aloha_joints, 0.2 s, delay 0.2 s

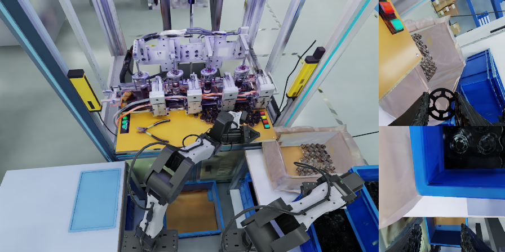R joints -65 70 53 -59 -7 30, 119 -397 211, 21 -15 -97, -97 6 -22, 36. L joints -39 114 75 20 39 -49, 360 -237 281, 17 -95 -26, -43 -31 85, 23. Camera -96 46 1015, 57 -1 -82, -2 -100 0
[-0.676, 1.988, 1.301, 0.357, 0.679, -0.854, 0.25, -1.141, 1.229, 0.917, -1.028, -0.121, 0.517, 0.38]

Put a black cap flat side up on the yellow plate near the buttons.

[-0.721, 2.059, 1.707, -0.441, 0.233, -0.343, 0.20, -1.182, 1.229, 0.688, -0.507, 0.191, 0.315, 0.37]
